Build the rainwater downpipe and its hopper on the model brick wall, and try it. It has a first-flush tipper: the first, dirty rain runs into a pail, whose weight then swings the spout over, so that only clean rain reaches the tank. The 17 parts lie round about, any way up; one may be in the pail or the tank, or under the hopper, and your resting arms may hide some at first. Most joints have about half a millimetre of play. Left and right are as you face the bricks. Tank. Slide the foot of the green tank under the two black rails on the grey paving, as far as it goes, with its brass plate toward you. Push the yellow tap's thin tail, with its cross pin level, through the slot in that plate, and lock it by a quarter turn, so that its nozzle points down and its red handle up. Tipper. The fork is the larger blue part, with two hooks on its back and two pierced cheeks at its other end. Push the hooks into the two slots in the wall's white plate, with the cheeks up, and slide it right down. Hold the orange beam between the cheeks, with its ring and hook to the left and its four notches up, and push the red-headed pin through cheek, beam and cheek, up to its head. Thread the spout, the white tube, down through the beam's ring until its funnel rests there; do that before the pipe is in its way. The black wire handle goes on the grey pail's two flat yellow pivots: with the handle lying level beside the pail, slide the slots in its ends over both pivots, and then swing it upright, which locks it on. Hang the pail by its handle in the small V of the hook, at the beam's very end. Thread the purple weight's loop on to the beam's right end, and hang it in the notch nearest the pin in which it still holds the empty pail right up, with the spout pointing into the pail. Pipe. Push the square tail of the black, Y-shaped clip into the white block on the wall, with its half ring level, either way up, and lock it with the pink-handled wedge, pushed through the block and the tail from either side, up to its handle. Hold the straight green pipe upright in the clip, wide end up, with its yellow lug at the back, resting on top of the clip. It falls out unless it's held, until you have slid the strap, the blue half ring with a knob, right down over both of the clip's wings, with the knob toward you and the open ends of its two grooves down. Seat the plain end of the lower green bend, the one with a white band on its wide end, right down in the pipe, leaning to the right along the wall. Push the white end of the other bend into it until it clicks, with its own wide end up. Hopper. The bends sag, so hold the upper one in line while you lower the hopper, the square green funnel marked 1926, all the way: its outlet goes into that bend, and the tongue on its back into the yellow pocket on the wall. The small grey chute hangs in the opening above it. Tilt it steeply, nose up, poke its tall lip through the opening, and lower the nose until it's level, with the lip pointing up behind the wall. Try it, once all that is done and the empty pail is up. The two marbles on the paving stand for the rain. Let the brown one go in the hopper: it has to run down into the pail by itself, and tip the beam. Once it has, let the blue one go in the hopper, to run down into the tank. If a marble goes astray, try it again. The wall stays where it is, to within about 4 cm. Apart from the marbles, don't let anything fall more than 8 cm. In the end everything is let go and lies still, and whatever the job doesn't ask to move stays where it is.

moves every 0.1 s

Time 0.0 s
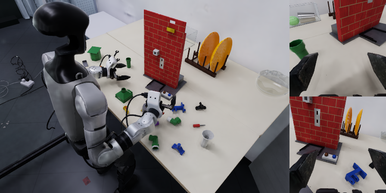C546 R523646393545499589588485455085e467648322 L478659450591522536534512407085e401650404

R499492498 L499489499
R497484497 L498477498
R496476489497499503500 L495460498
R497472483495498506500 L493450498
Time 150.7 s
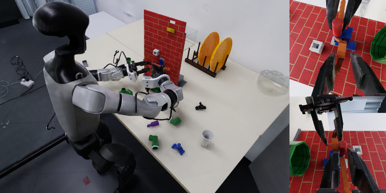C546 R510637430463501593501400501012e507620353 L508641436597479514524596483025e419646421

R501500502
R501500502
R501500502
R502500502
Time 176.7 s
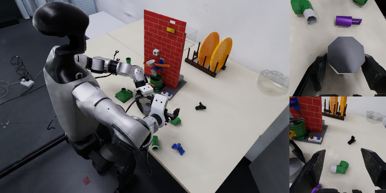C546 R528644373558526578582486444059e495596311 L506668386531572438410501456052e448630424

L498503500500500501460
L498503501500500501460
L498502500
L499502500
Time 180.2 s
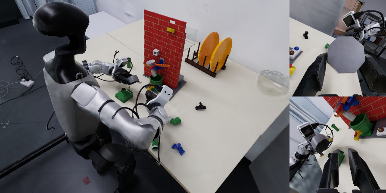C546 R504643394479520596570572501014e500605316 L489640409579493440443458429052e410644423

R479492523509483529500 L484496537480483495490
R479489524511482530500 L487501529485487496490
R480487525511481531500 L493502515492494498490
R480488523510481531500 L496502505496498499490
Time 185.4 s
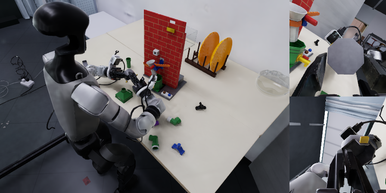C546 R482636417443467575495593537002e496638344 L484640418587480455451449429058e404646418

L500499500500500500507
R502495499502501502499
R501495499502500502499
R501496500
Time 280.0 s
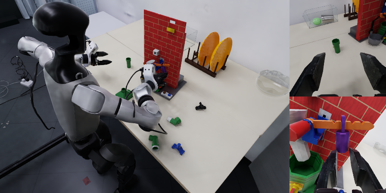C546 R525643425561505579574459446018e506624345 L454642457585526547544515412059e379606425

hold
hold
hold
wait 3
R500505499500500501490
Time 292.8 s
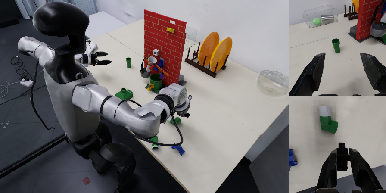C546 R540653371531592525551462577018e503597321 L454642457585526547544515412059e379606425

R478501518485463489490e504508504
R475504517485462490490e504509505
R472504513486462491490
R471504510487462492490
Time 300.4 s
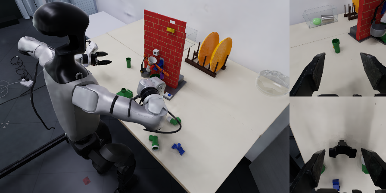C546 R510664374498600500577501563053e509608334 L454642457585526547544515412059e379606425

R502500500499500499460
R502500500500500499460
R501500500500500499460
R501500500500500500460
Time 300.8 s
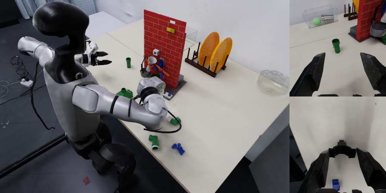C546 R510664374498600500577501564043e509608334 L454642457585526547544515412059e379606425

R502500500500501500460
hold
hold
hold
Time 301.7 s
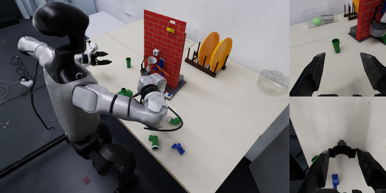C546 R511659374499600500578500563043e509606334 L454642457585526547544515412059e379606425

R497486500
R498494500
R498498500
R498498500
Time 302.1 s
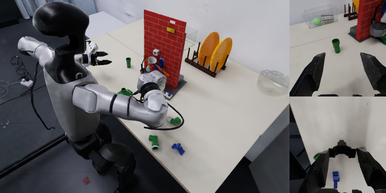C546 R511657374499600500578501563043e509604334 L454642457585526547544515412059e379606425

R499498500
R499498500
hold
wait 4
R497498509506495500490
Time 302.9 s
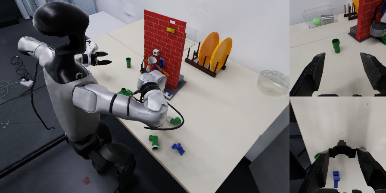C546 R511657375498600501577501563043e509604333 L454642457585526547544515412059e379606425

R495495517512491500490
R491490530522486501490
R488485540529482501490
R482476549535482501490
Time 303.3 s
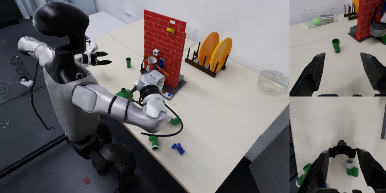C546 R508655382495598521568488572043e508605330 L454642457585526547544515412059e379606425

R479468553539483501490
R476460553542488502490
R475454553543491503490
R476448550543497506490
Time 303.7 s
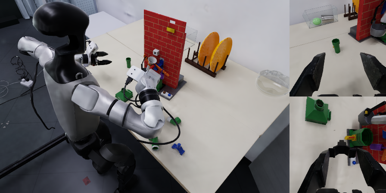C546 R499641403486573567558451565043e507610327 L454642457585526547544515412059e379606425

R477446546543500509490
R484446538541507512490
R489445534540510514490
R499450527536515517490
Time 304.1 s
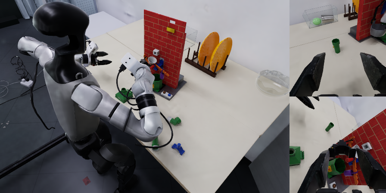C546 R493623417485529594571436531043e505620330 L454642457585526547544515412059e379606425

R506457522533519520490
R514470517528523522490
R518479514524525524490
R521495511518527525490
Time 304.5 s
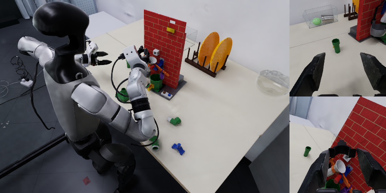C546 R498611424509494599589456489043e500633338 L454642457585526547544515412059e379606425

R521507509515528526490
R515524509509529527490
R511533509505530527490
R506536511501525522490
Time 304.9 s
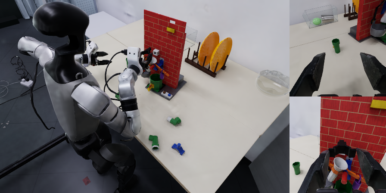C546 R503618428546491588588491453043e488645349 L454642457585526547544515412059e379606425

R504535512499520516490
R505525514498511509490
R505515517499505504490
R503506512
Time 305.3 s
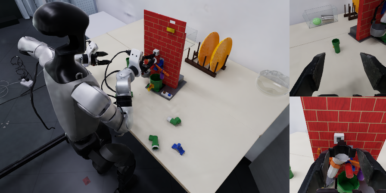C546 R507627433560499580580498440043e481647355 L454642457585526547544515412059e379606425

R498500507
R494498503
R493497502
R492497502
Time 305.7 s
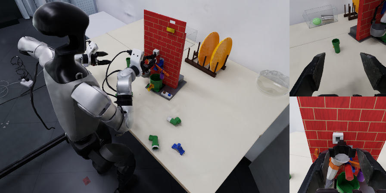C546 R508627433561499579579498439043e481647356 L454642457585526547544515412059e379606425

R492497502
R493498502
R496498501
R498499500
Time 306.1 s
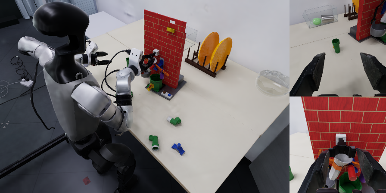C546 R507626434560498580580499440043e481647356 L454642457585526547544515412059e379606425

hold
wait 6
R500501501
R501501502499500502490
R502501503
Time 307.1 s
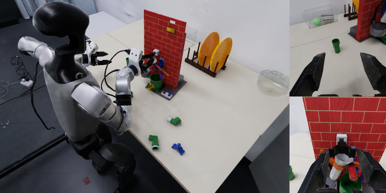C546 R506626434559499580580499441043e481647357 L454642457585526547544515412059e379606425

R503502503498501503490
R503501502
R502500501
R502500500
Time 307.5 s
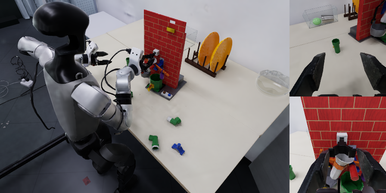C546 R507627435560502580580500440043e481647358 L454642457585526547544515412059e379606425

R502499500
R501499500
R501499500
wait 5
R500500501
R501500501
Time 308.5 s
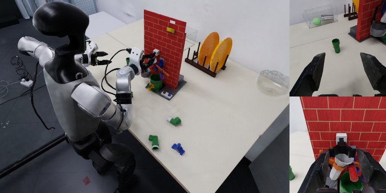C546 R507627435560502580580500440043e481646358 L454642457585526547544515412059e379606425

R501500501499500499490
R502500502
R502500503
R503501503
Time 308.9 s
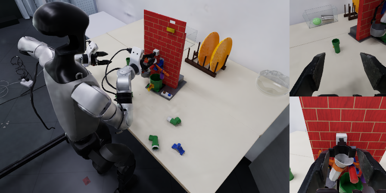C546 R508627435560502580580499440043e481646359 L454642457585526547544515412059e379606425

R503500503
R504501505
R505501506
R505501506
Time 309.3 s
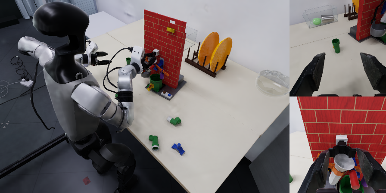C546 R509626437560501580580499440043e482645360 L454642457585526547544515412059e379606425

R505501506
R504501505
R503501504
R502501502
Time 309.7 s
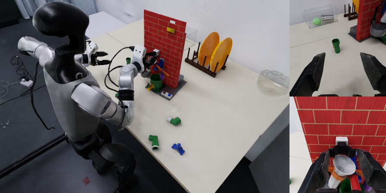C546 R510626439560502580580500440043e482645361 L454642457585526547544515412059e379606425

R502501502
R502501502
R500500500
hold
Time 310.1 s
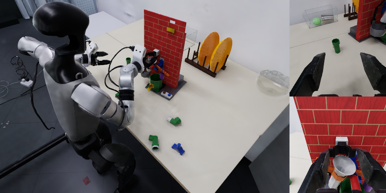C546 R510626439560502580580500440043e482645361 L454642457585526547544515412059e379606425

hold
hold
hold
hold
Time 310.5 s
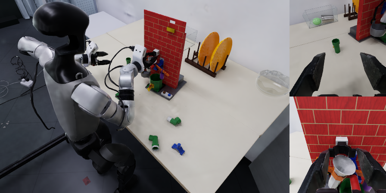C546 R510626439560502580580499440043e482645361 L454642457585526547544515412059e379606425

R501500501
hold
hold
R500500500
hold
R499500499
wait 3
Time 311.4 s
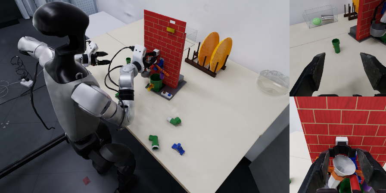C546 R510626439560502580580499440043e482645361 L454642457585526547544515412059e379606425

R500500500
hold
hold
hold
hold
R501500501
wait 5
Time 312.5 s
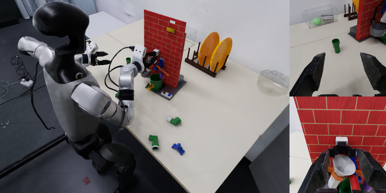C546 R510626439560502580580499440043e482645361 L454642457585526547544515412059e379606425

R501501501500500500514
R501501501500500500510
R500500500500500500507
R499498500
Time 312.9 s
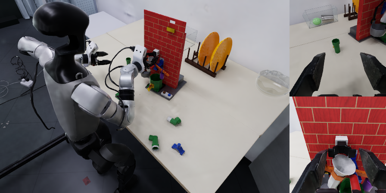C546 R510627439560502580580499440053e482645361 L454642457585526547544515412059e379606425

hold
hold
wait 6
R494500492
R488500484
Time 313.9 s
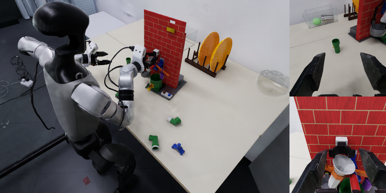C546 R509626438560502580580500440053e482645360 L454642457585526547544515412059e379606425

R486498475502498500500
R489496471504497500500
R497487462511490499526
R504479456517484498526
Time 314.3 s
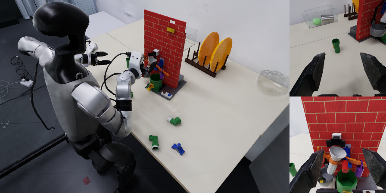C546 R506626428557498582582502443064e481648351 L454642457585526547544515412059e379606425

R495466456518475493514
R478456463517467490500
R465462475509463486500
R460474484503463485500
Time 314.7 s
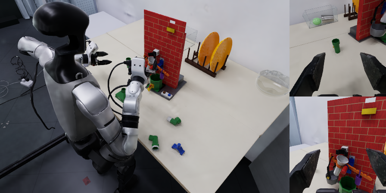C546 R502615415523479595597499476078e485645330 L454642457585526547544515412059e379606425

R463495492495464485500
R468510495491466486500
R482532499485467488500
R492548500482468491500
